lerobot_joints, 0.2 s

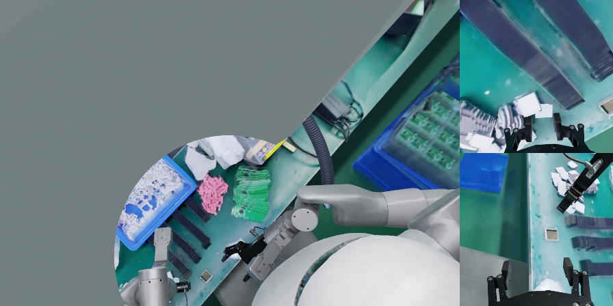R joints -7 33 -53 -118 -20 14 46, 127 95 58, -9 80 -59, 95 25 20, 71. L joints -73 70 123 -125 -114 41 48, 173 270 13, -8 4 -100, -43 -90 0, 29. Camera 184 81 1032, 21 -14 -97, -55 -83 0
{"right_j1.pos": -6.7, "right_j2.pos": 33.3, "right_j3.pos": -52.6, "right_j4.pos": -117.6, "right_j5.pos": -20.0, "right_j6.pos": 13.6, "right_j7.pos": 46.4, "right_grip.pos": 100, "left_j1.pos": -72.9, "left_j2.pos": 70.4, "left_j3.pos": 123.1, "left_j4.pos": -125.2, "left_j5.pos": -114.2, "left_j6.pos": 41.3, "left_j7.pos": 47.5, "left_grip.pos": 41}

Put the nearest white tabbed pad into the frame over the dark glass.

{"right_j1.pos": -6.7, "right_j2.pos": 33.3, "right_j3.pos": -52.6, "right_j4.pos": -117.6, "right_j5.pos": -20.0, "right_j6.pos": 13.6, "right_j7.pos": 46.4, "right_grip.pos": 100, "left_j1.pos": -72.7, "left_j2.pos": 69.7, "left_j3.pos": 122.9, "left_j4.pos": -124.5, "left_j5.pos": -114.4, "left_j6.pos": 41.3, "left_j7.pos": 47.1, "left_grip.pos": 39}
